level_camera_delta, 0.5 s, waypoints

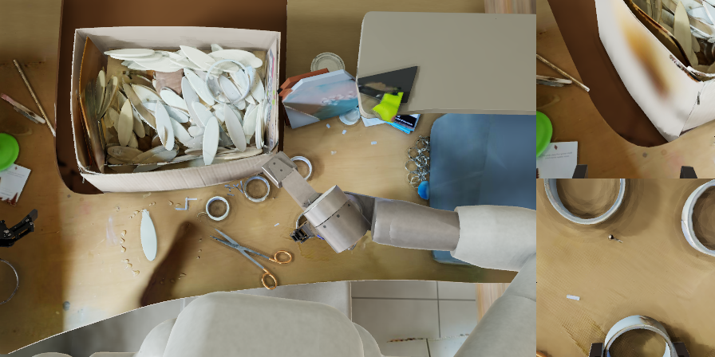R 82 1059 156, -9 99 11, 78 0 63, 52. L -447 937 167, 32 58 75, 92 1 -40, 70. Camera 1080, 0 97 23, 100 0 0

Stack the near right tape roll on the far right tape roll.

R501472500500500500489
